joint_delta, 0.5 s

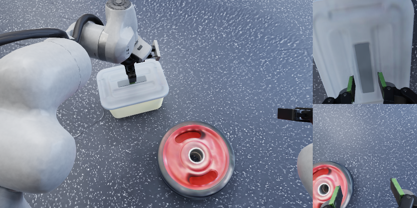R joints -3 -64 -7 -161 -3 127 -5, 351 -358 389, 50 0 -87, 0 -100 0, 88. L joints -19 16 4 -109 -1 125 59, 594 140 192, 0 0 -100, -95 -30 0, 46. Camera 53 14 957, 48 2 -88, 4 -100 0

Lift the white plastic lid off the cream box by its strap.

L502523497489498536501460
